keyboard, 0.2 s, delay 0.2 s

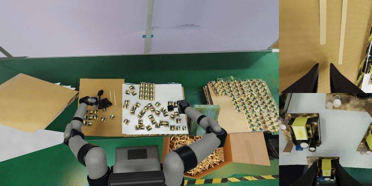R 353 1138 357, 25 97 0, -7 2 100, 23. L -224 1155 409, 59 78 22, 79 -61 8, 14. Camera 1163, 1 91 40, 100 -1 0

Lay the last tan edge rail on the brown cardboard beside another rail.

R> z13 L> a6 r17 s2 z36
